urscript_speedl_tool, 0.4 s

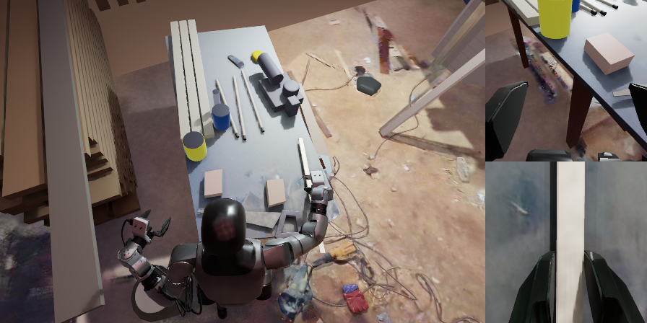R 326 1044 429, -4 88 47, 100 2 5, 20. L -301 922 271, 36 30 88, 93 -4 -36, 82. Camera 1073, 1 88 48, 100 -1 0

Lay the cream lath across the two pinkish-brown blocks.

speedl(in_tool([0.016, -0.042, -0.023, 0.10, 0.00, -0.16]), a=5) # right
rq_move(255) # right
speedl(in_tool([0.004, 0.012, 0.014, -0.05, -0.01, 0.02]), a=5) # left
rq_move(0) # left
